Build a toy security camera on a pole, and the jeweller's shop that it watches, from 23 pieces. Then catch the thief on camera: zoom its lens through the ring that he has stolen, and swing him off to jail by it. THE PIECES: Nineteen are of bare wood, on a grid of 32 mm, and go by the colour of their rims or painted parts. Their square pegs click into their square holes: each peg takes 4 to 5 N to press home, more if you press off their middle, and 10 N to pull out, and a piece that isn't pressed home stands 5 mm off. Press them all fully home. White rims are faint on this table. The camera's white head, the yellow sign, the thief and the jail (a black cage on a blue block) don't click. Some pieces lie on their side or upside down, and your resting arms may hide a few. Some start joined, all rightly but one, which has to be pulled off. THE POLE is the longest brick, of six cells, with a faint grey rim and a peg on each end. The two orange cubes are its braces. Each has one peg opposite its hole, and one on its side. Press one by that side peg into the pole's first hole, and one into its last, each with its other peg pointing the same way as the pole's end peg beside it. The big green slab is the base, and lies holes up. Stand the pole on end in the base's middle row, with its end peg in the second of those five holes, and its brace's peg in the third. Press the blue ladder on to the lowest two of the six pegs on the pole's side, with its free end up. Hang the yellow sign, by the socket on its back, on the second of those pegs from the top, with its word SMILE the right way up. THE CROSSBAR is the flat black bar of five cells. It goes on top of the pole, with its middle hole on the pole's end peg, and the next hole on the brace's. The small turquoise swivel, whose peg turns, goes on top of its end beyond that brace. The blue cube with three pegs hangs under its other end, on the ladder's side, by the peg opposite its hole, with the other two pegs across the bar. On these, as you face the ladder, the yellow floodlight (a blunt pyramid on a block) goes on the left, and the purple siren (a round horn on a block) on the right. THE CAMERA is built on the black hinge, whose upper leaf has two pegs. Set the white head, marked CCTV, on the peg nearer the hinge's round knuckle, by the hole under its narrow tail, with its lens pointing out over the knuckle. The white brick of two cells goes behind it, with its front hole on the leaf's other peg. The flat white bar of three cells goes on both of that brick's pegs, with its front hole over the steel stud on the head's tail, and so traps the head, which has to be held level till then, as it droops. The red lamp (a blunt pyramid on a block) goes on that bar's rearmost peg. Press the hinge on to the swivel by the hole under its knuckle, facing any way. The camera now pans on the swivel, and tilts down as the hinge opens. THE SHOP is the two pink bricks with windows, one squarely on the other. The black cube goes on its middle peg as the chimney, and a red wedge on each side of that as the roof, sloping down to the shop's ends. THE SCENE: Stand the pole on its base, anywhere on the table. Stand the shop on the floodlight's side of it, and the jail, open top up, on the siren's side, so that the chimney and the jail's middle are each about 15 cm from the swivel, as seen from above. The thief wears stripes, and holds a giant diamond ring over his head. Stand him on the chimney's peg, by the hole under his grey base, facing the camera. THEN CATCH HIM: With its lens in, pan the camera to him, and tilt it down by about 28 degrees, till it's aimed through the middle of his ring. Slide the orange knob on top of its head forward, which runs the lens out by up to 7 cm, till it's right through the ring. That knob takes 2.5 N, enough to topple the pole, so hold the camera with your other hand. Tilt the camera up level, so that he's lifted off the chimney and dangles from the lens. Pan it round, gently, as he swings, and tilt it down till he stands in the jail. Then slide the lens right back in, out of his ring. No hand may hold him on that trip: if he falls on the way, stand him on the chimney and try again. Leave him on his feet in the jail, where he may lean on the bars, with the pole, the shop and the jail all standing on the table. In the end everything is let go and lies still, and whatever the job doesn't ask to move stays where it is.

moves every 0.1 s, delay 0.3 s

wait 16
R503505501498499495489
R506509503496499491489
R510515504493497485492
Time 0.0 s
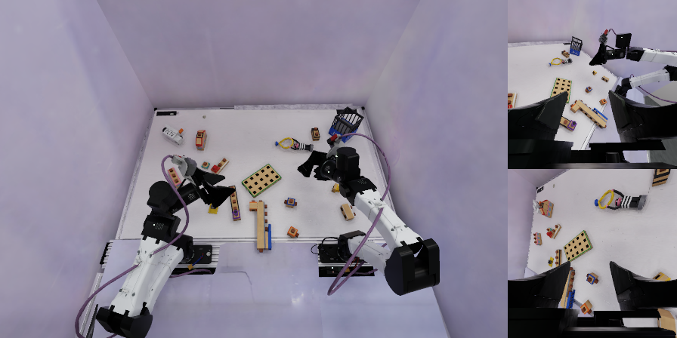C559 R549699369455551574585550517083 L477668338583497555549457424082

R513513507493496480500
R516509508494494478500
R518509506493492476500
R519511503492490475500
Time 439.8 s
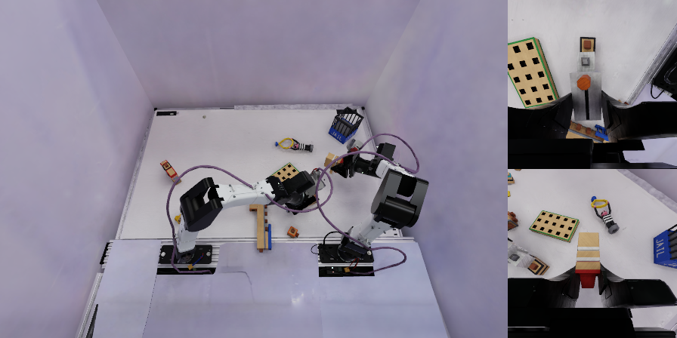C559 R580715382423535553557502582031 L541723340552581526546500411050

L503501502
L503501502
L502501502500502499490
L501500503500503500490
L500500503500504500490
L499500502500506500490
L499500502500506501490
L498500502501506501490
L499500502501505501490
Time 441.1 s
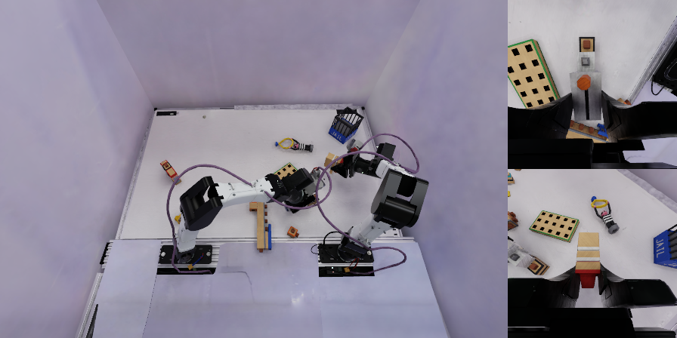C559 R580715382423535553557502582031 L541723341553582522542498409050

hold
R499501499495501502490
R498502498490503503490
R496503495483505504490
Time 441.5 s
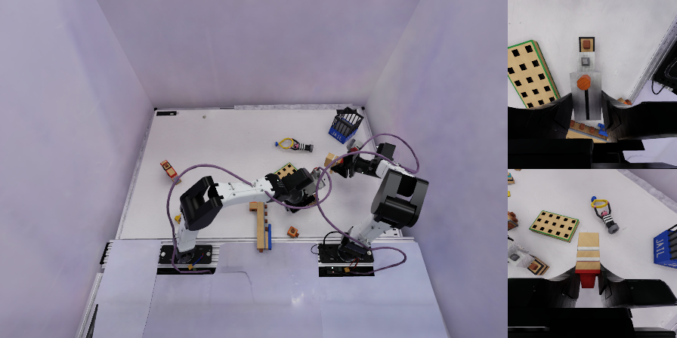C559 R580715382423535553557502582031 L541723341553582522541498409050

R494503494477508505490
R494504493473510505490
R493504492471510504490
R493504491470511504490
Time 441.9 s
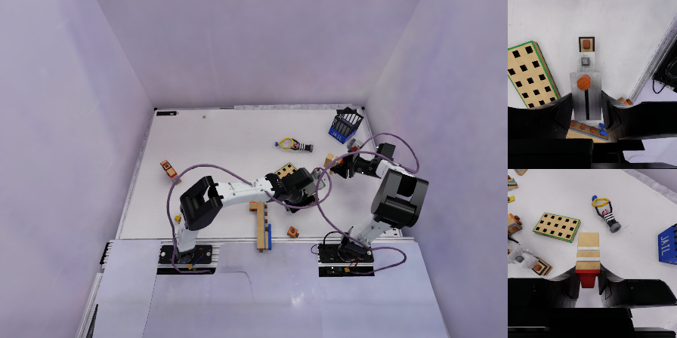C559 R580715381423536552559509581031 L541723341553582522539499408050

R494502491469512503490
R493503489469513503490
R493502488468513502490
R493502487469514502490
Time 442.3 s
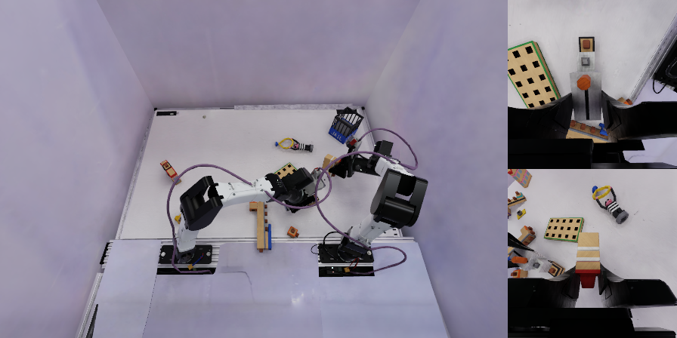C559 R578716379424544549563530571031 L541723341553582522539499408050

R494499488469514501490
R494499488470514500490
R494497488470515499490
R494497487470515499490
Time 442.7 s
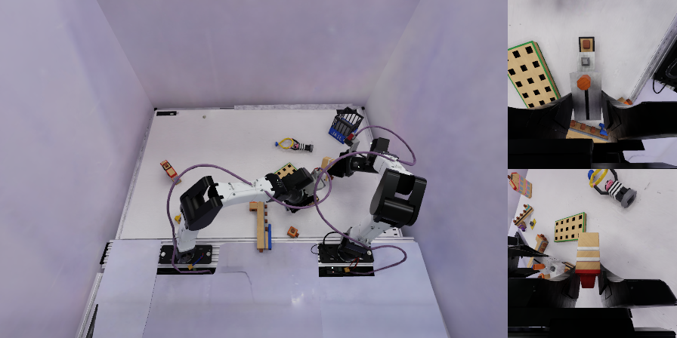C559 R576716376427552544568548556031 L541723341553582522539499408050

R495497486470516498490
R495496486471516498490
R495495486471517497490
R495494486471517496490
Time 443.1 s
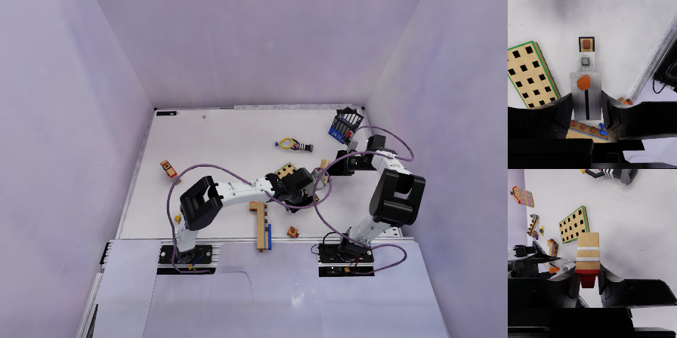C559 R573715373431562537572563530031 L541723341553582522539499408050

R496493486471517495490
R496492486472518494490
R497493485472518494490
R497493484472519493490
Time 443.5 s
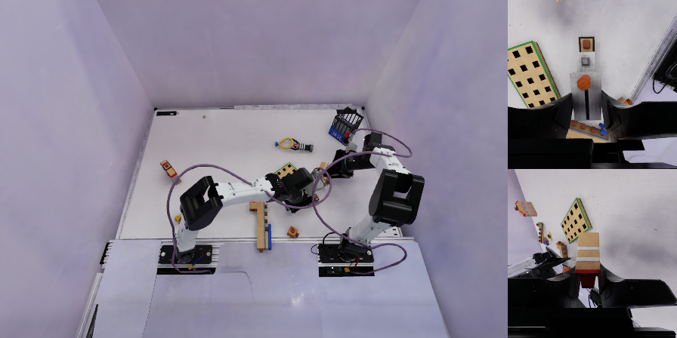C559 R571714369435570530574567503031 L541723341553582522539499408050

R498492484473519492490
R498492484474519491490
R498491484474519490490
R499491484474520490490
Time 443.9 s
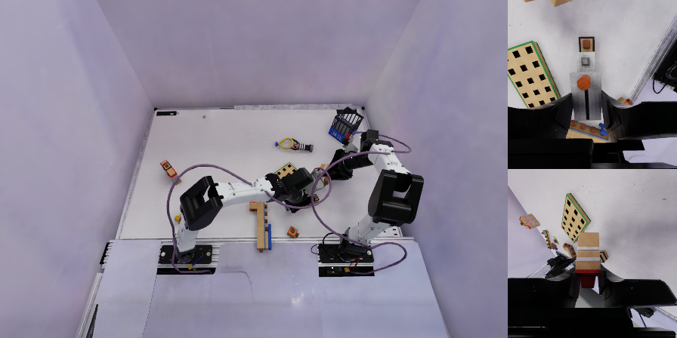C559 R569712367441578522574563476031 L541723341553582522539499408050

R500490484475520489490
R501491483475521488490
R501491482475521487490
R502490482476521486490
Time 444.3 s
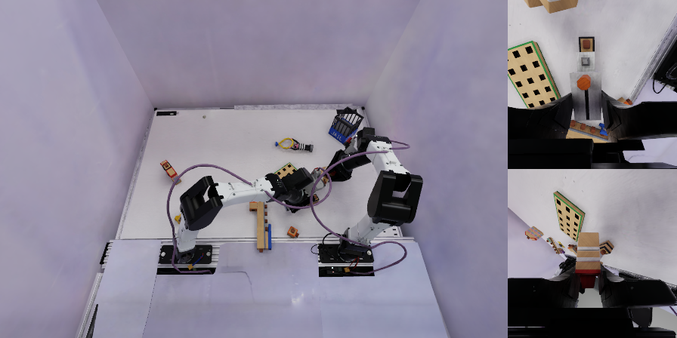C559 R568710364448584513571551451031 L541723341553582522539499408050

R503490482477520485490
R504490482479520484490
R505491482480519484490
R505491482481517485490
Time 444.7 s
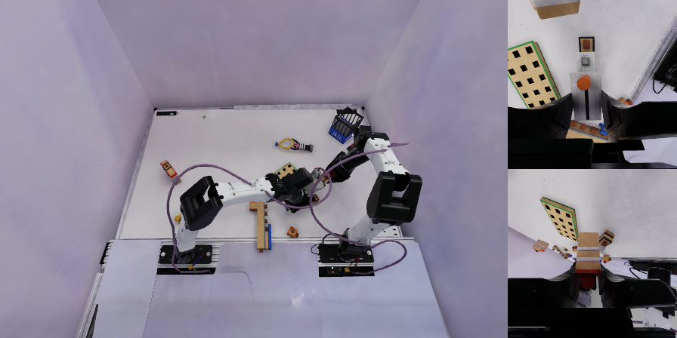C559 R567708361456590504563534430031 L541723341553582522539499408050

R506492483483516485490
R502496482485514486490
R498501480486513486490
R495504481489509488490
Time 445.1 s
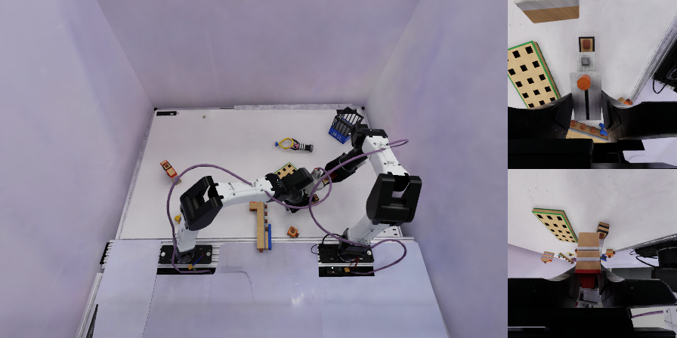C559 R566706358464593496552517417031 L541723341553582522539499408050

R495508482491506490490
R497511482492504492490
R499512484493503493490
R501510488495502493490
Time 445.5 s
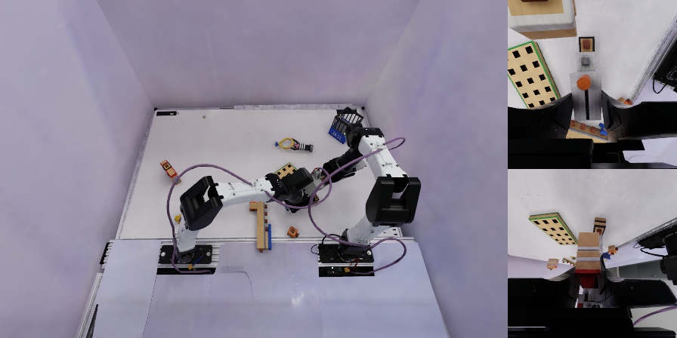C559 R564705356470595492545507411031 L541723341553582522539499408050

R502509491497501493490
R501509491497501493490
R500511491497500493490
R501510491497500493490
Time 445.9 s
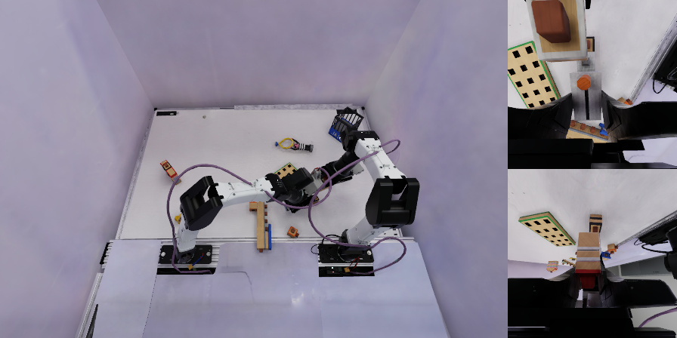C559 R562707353471595489542502409031 L541723341553582522539499408050

R503508492497500494490
R506506493498500494490
R507505493498500494490
R506504493498500494490
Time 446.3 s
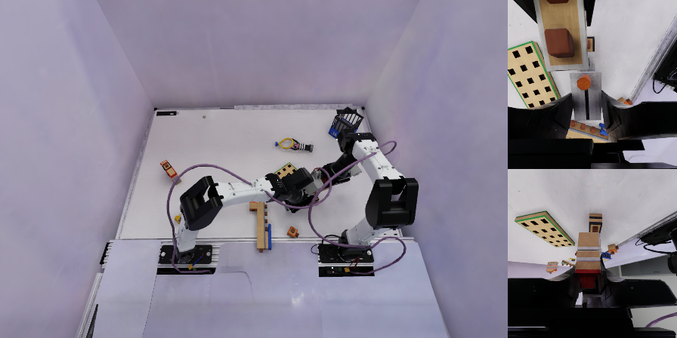C559 R560709352471595489542502409031 L541723341553582522539499408050

R507504493497500494490
R507505493497500494490
R507505493497500494490
R507505493497500494490
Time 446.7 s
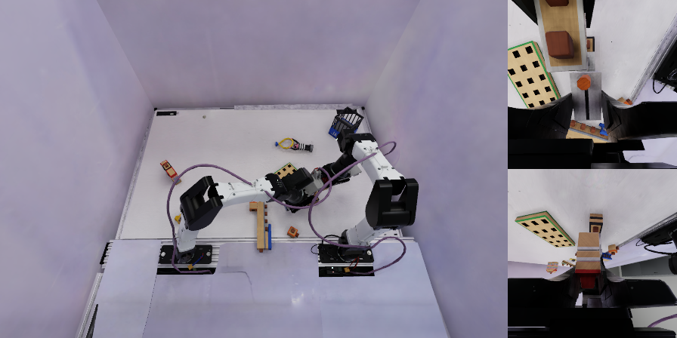C559 R560709352471595489542502409031 L541723341553582522539499408050

R506505493497500494490
R506505493497500494490
R506504493497500494490
R505503493497500495490
R504503493497500495490
R504503493497499496490
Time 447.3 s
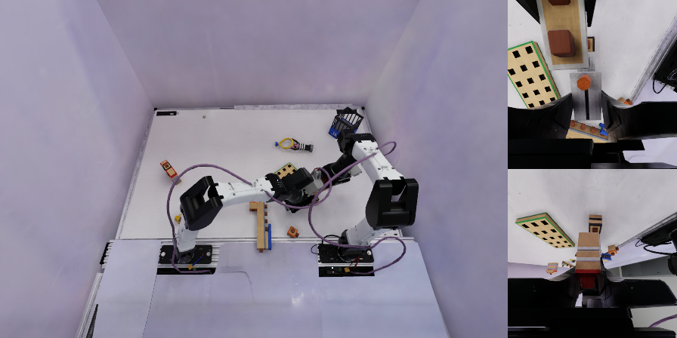C559 R560709352472595489541502409031 L541723341553582522539499408050

R504503493497499496490
R504503493497499496490
R504503493497499496490
R504503493497499496490
R504503493497499496490
R503502493497499496490
R502502494497500497490
R501501494
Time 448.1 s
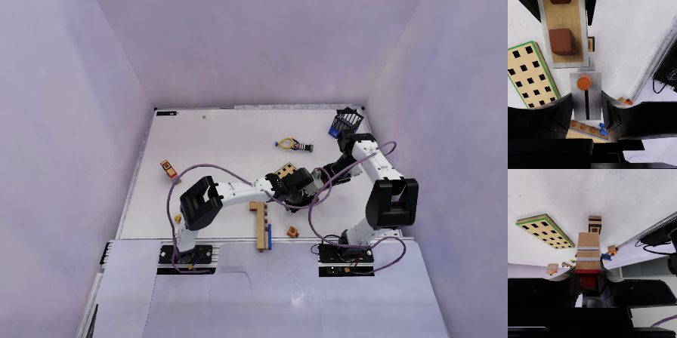C559 R561710352473596489541501409031 L541723341553582522539499408050

R501501495
R501500495
R501500496
R500500496
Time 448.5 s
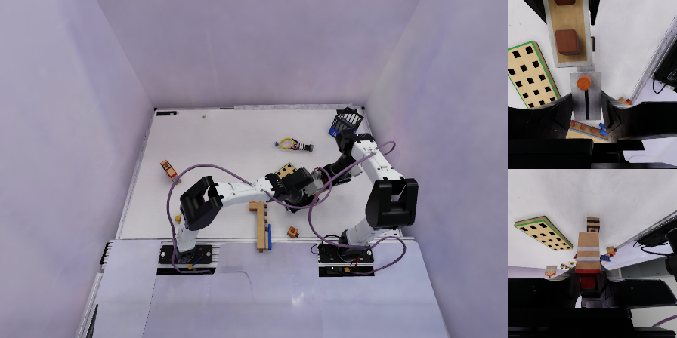C559 R561710352475596488542500409031 L541723341553582522539499408050

R500500496
R500508496499502500490
R500524496499505500490
R499531496499506500490
R499523503501505500490
R499511510504504500490
R499503512504503500490
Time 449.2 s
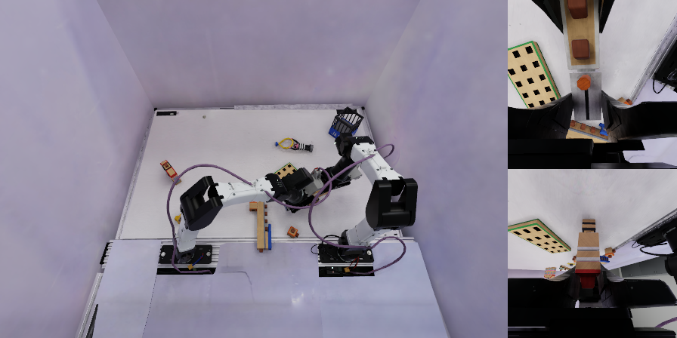C559 R561714349476596485540496409031 L541723341553582522539499408050

R500502508503502500490
R500501505
R500501504
R500501503
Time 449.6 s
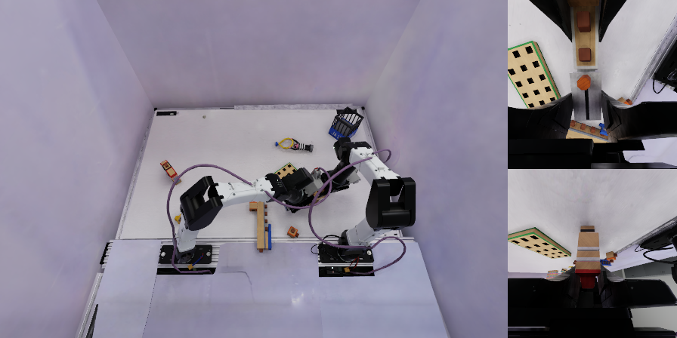C559 R561718349476596487537497407031 L541723341553582522539499408050

R500501503
R500501503
R500501503
R500501503
R500501503
R500501502
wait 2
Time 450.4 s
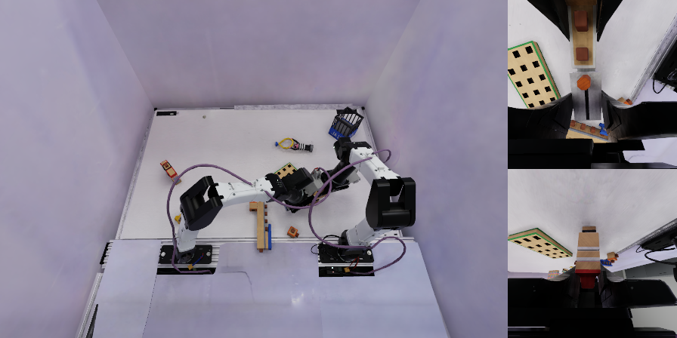C559 R561718350476596488537497407031 L541723341553582522539499408050

hold
hold
hold
R500501500
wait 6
R499504500498500500490
R499507500496500500490
R499507500496500500490
R499509499495500500490
R499509499495500500490
